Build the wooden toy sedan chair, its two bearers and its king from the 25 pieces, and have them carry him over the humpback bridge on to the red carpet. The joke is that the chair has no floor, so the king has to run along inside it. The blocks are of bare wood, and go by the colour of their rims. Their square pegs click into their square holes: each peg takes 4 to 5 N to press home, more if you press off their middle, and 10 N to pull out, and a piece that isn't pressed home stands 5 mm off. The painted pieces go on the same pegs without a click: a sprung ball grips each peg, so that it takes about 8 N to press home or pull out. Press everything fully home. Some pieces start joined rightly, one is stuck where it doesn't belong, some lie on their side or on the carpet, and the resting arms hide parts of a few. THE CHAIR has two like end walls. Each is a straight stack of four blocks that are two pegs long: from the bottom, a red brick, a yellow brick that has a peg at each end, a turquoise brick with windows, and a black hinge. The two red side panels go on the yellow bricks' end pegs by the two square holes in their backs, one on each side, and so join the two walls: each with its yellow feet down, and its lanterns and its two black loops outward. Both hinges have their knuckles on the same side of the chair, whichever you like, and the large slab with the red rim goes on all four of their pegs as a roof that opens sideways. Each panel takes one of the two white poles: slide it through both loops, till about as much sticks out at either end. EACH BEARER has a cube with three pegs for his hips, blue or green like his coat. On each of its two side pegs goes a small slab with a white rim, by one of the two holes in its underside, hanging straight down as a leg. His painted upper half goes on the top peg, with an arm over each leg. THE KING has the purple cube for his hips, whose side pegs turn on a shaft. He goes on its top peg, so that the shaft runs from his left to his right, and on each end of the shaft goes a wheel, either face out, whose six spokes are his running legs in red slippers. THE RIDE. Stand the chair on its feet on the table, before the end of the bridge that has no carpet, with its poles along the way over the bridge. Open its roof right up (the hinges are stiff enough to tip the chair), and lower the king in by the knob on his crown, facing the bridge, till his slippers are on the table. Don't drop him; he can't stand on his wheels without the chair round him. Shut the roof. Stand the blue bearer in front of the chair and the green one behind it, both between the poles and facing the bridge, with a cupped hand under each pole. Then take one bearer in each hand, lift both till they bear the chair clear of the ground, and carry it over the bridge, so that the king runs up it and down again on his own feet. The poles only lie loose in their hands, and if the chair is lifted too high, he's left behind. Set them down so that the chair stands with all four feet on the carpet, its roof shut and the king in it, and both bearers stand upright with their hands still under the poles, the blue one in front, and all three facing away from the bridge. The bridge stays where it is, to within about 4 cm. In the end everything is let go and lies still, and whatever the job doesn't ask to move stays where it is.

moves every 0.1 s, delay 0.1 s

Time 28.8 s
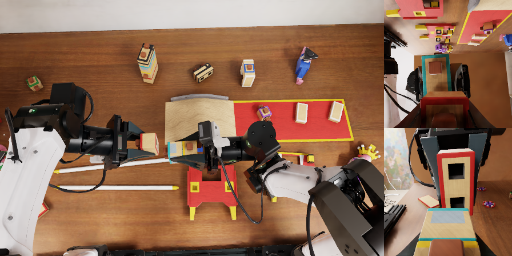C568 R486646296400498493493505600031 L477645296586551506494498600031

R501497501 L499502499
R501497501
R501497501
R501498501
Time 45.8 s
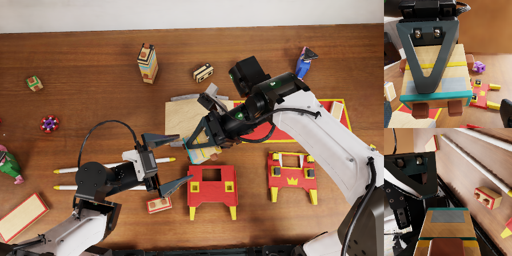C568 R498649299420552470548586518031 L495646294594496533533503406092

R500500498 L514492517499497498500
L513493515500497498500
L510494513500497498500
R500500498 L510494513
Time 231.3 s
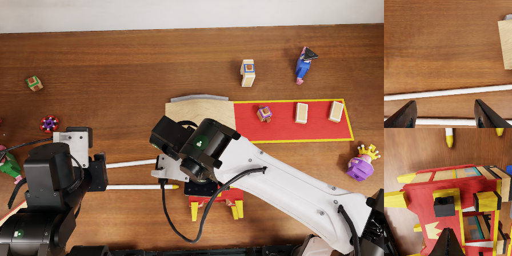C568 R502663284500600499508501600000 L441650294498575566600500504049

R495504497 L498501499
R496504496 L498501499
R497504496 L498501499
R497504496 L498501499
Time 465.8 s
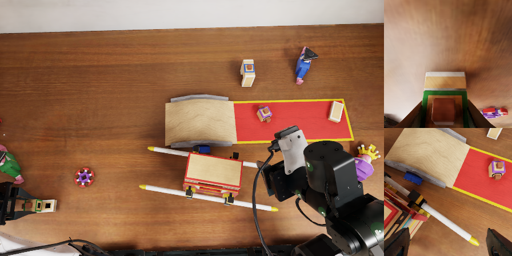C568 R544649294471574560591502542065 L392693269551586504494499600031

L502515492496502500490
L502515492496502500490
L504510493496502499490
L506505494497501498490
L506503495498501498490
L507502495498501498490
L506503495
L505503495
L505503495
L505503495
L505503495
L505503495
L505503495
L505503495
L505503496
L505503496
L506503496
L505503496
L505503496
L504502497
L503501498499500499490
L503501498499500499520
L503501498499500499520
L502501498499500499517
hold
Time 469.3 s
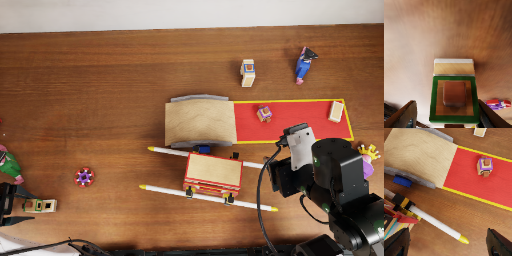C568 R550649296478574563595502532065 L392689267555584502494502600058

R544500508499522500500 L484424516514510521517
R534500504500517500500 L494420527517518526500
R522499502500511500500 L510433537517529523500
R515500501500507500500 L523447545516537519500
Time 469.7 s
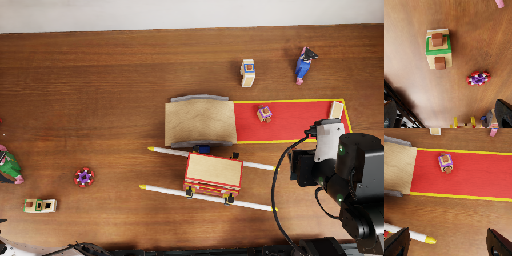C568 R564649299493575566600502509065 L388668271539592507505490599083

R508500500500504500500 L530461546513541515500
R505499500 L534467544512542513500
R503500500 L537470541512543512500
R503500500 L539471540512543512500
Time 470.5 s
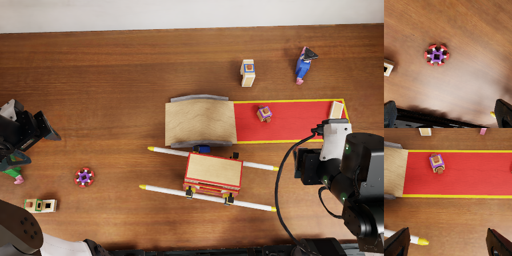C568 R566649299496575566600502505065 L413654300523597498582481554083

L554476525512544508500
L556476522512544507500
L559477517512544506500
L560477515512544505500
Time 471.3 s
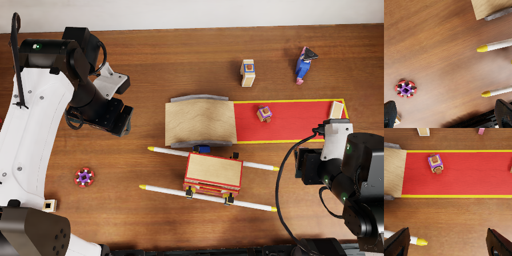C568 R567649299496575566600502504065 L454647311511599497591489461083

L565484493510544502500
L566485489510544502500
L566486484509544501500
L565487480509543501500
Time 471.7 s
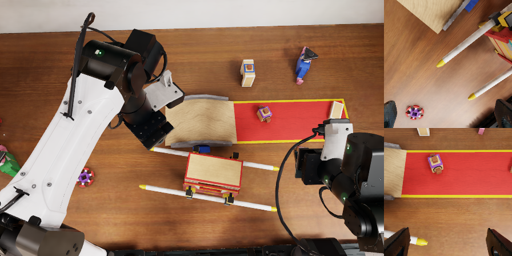C568 R567649299496575566600502504065 L477644308508600500563495422083

L564487474509543501500
L563487470509544500500
L559487466509542500500
L555488465508540499500
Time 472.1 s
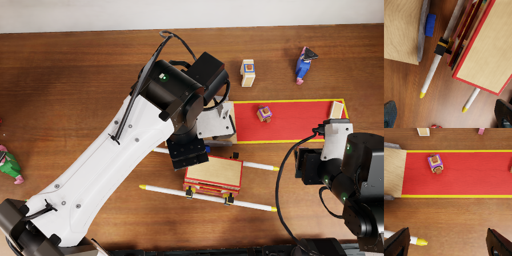C568 R567649299496575566600502504065 L498642298506600503520501402083

L540497473505530500500
L528507482502521502500
L515509493499512504500
L509509497497507505500
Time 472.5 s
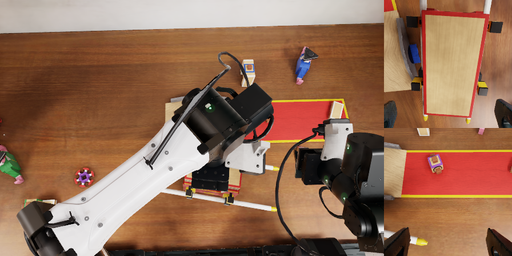C568 R567649299496575566600502504065 L510644288504600503489503401083

L507503499498504503500
L506497498499503501500
L506492498
L507492498501502498500
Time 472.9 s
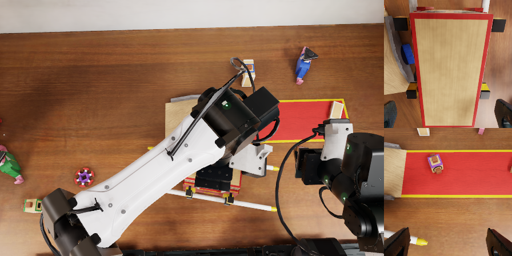C568 R567649299496575566600502504065 L511647289498600499486499401083

L507493498501502498500
L506493498501502498500
L506493498501502498500
L506493498501502498500
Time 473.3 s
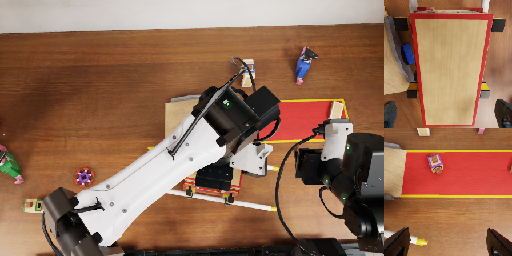C568 R567649299496575566600502504065 L511647289498600499486498401083

L506493498501502498500
L506493498501502497500
L506493498501502497500
L506493498501502497500
L506493498501502497500
L506493498501501497500
L506493498501501497500
L507503497501502497500
L507511496501502497500
L505512494
L503510492
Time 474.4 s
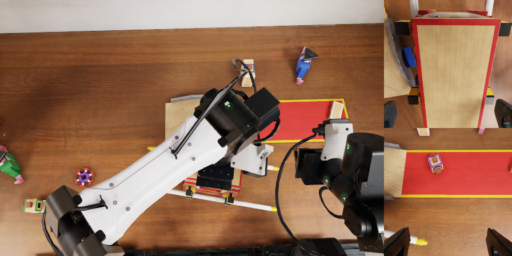C568 R567649299496575566600502504065 L512650289498600499486498401083

L504507493500502497500
L503506493500502497500
L503502493501502497500
L504500494501502496500
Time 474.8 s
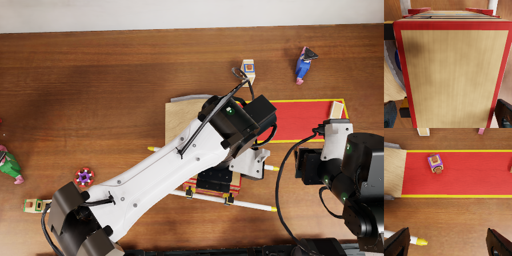C568 R567649299496575566600502504065 L512656289496600498486497401083

L504499494501502496500
L504499494501502496500
L504496494501502496500
L504495494501502496500
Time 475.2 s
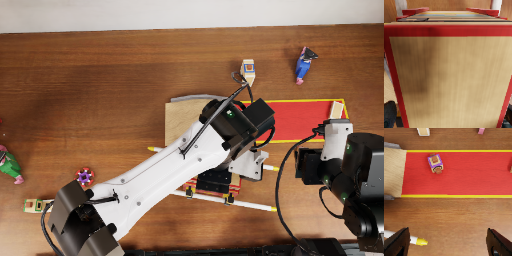C568 R567649299496575566600502504065 L512659289496600497485497401083

L504495494501502496500
L504494494501502496500
L504493494501502496500
L504491494502501496500
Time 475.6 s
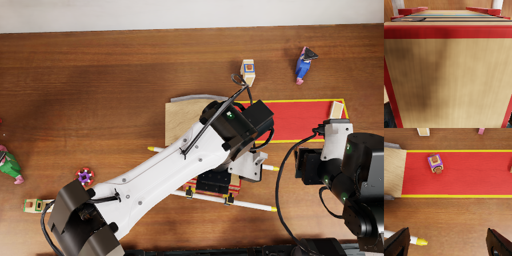C568 R567649299496575566600502504065 L512660289496600497485496401083

L504491494502501496500
L505491495502501496500
L505490495502501495500
L505490495502501495500
L504490495502501496500
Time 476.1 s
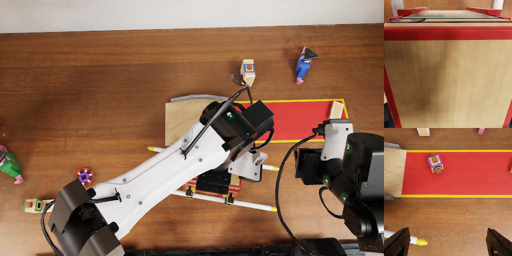C568 R567649299496575566600502504065 L512660289496600497485496401083

L504490494502501496500
L504490495502501496500
L504490495502501496500
L504490495502501496500
L504490494502501496500
L504490495502501496500
L503491495501501496500
L503493497501501496500
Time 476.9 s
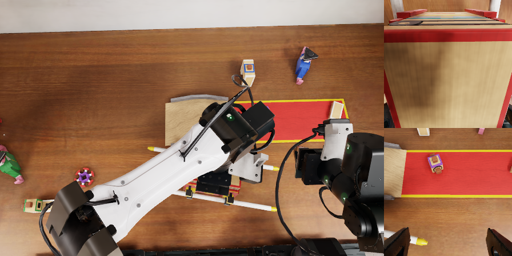C568 R567649299496575566600502504065 L512660288496600498484497401083

L503493497501501497500
L503493496501501497500
L503492496501501497500
L503492496501501497500
L503493496501501497500
L503493496501501497500
L503492496501501497500
L503493496501501497500
L503493496501501497500
L503489495501501495500
L504485493502501494500
L504486493502501494500
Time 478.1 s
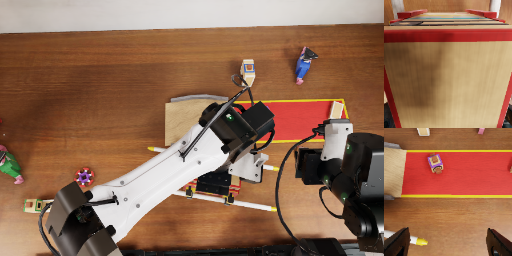C568 R567649299496575566600502504065 L512659288497600498484498401083

L505489494501501495500
L503496496500501498500
L502502498499500499500
L502501498
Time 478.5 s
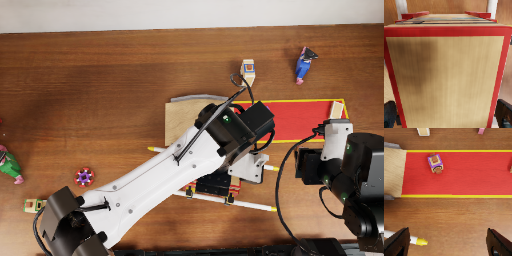C568 R567649299496575566600502504065 L512657288499600500484500401083

L502501498
L503501498
L503501498
L502501498
L503501498
L503501498
L502501498
L502501498
L503501498
L502501498
L503501498
L502501498
L502501498499500499460
L503501498499500499460
L502501498499500499460
L502501498499500499460
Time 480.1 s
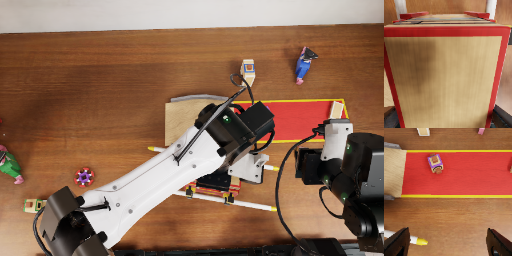C568 R567649299496575566600502504065 L512657288499600500484499401063

L502501498499500499460
L503501498499500499460
L502501498
L502501498
L503501498
L502501498
L502501498
L503501498
L503501498
L502501498
L503501498
L502501498
L502501498
L502501498
L502501498
L502496498
L502491498
L499482499
L497473501
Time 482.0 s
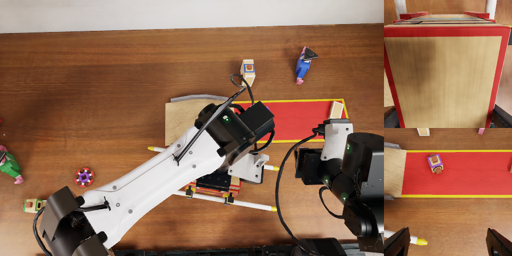C568 R567649299496575566600502504065 L512657287498600499484499401063

L488471505501499497490
L482473509503499495490
L471477511503498495490
L463476508504498495490
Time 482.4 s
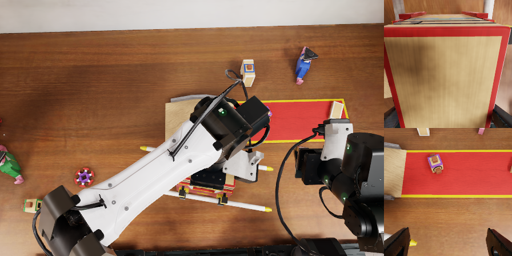C568 R567649299496575566600502504065 L507655288496600496486495401063

L460479505504499496490
L460482504503500496490
L461485504503500497490
L461486505503500497490
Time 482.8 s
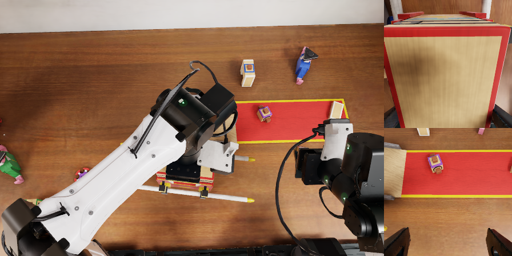C568 R567649299496575566600502504065 L494652290497600496490496401063

L461487505503501497490
L461487505504501497490
L462487506504501497490
L463487507504501497490
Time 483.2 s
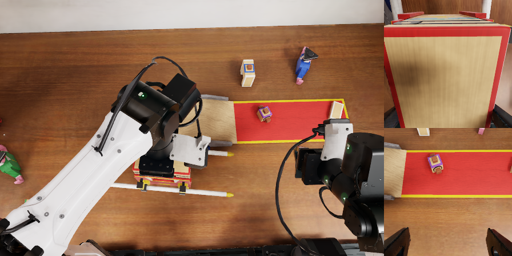C568 R567649299496575566600502504065 L481652292497600495493495400063

L463488510504501497490
L464490512504501498490
L465490513504502498490
L466490514504502498490
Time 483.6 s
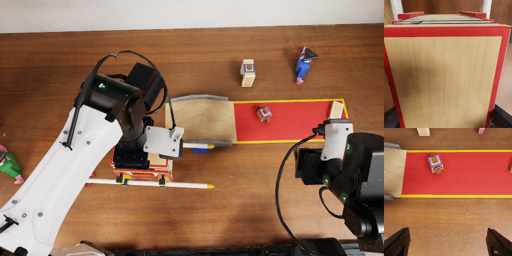C568 R567649299496575566600502504065 L468652296498600495496495400063

L467490517504502498490
L468490519504502499490
L470490523504502499490
L471490528504502499490
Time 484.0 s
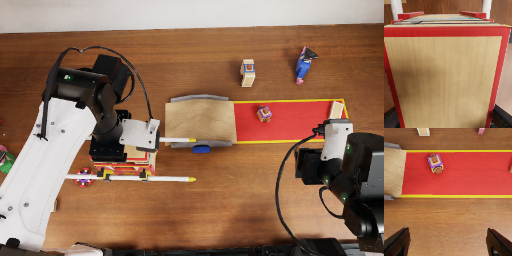C568 R567649299496575566600502504065 L457652300499600494499494400063

L470489531505502499490
L470488531505501499490
L470488531505501499490
L471488532506501499490
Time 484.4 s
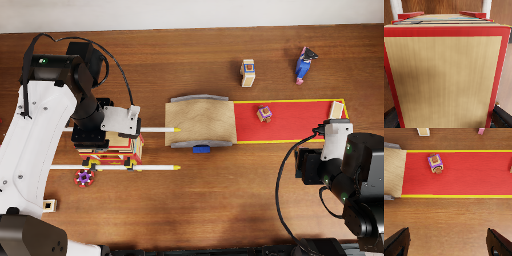C568 R567649299496575566600502504065 L446653308499600494500494400063

L471489531506501500490
L471489531505501500490
L472489530505501500490
L473489528505501500490
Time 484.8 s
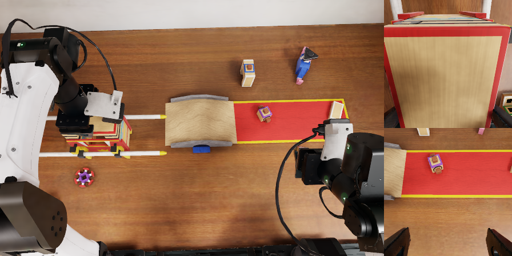C568 R567649299496575566600502504065 L437654316500600495502495400063

L475489524504501500490
L478489522504501500490
L481489520504500500490
L483489518504500500490
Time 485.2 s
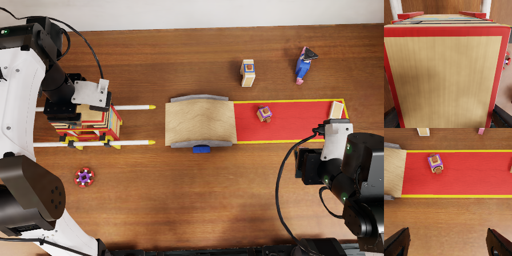C568 R567649299496575566600502504065 L429655323500600495503495400063

L486489515504500500490
L488489513505500500490
L491489511504500500490
L492489510504500500490
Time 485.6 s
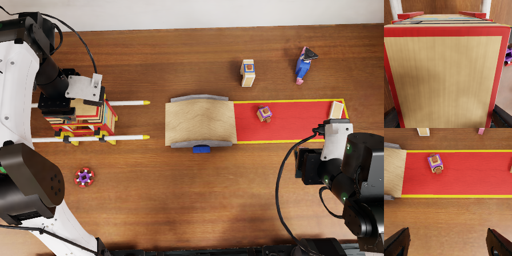C568 R567649299496575566600502504065 L425656326500600495503495400063

L494489508504500500490
L496489506504500500490
L497487505505500500490
L497487505505500500490
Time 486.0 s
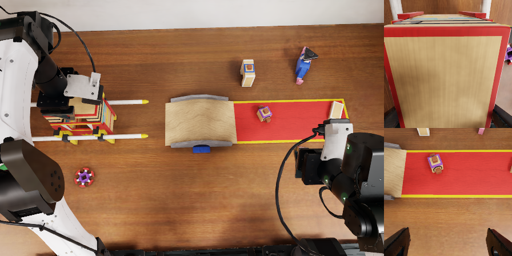C568 R567649299496575566600502504065 L424656327500600495503495400063

L497487505505500500490
L497487505505500500490
L497487505505500500490
L497487505504500500490
L497487505504500500490
L498488505504500500490
L498490503503500500490
L499491503503500500490
L499491503503500500490
L499490503503500500490
L499490503503500500490
L499491503503500500490
L499491503503500500490
L499490503503500500490
L499490503503500500490
L499490503503500500490
L498495503502500500490
L498498502501500501490
L498502502500500501490
L498502502
L498505501499500501490
L498508500
L498508500
